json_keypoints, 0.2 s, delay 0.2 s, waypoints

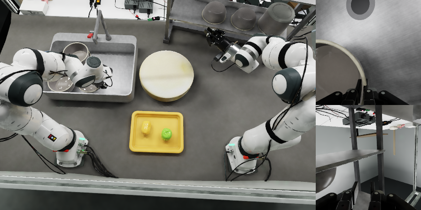R 647 -277 303, 70 71 3, -71 70 6, 26. L 362 406 54, 7 20 -98, -33 -92 -21, 8. Camera -190 7 1220, 35 0 -94, 4 -100 1
{"right": {"points": [562.7, -361.8, 299.1, 663.4, -292.8, 301.5, 630.9, -260.5, 304.4]}, "left": {"points": [353.4, 382.6, 170.8, 357.2, 393.5, 50.6, 366.6, 419.5, 56.5]}}

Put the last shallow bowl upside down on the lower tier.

{"right": {"points": [523.4, -316.8, 326.5, 612.8, -234.4, 314.0, 578.5, -207.8, 329.6]}, "left": {"points": [353.7, 382.6, 185.3, 358.3, 397.1, 65.9, 365.1, 415.6, 70.0]}}
